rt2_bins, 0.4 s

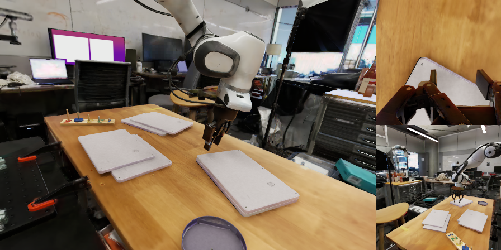R 596 -185 53, -2 23 -97, 99 14 1, 52. Camera 107 -541 333, 67 66 -34, 72 -69 8

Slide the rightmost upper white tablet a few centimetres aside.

0 114 135 117 100 121 163 98
